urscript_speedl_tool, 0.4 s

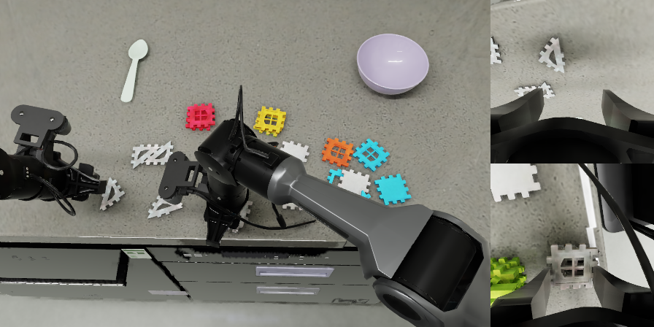R -48 677 258, -8 100 -2, -25 -4 -97, 47. L -298 624 291, 14 89 43, -98 5 22, 62. Camera 715, -3 89 45, 100 3 0

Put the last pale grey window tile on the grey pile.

speedl(in_tool([0.003, -0.005, 0.002, 0.00, -0.01, 0.01]), a=5) # right
rq_move(249) # right
speedl(in_tool([0.000, 0.000, 0.000, 0.00, 0.00, 0.00]), a=5) # left
rq_move(69) # left
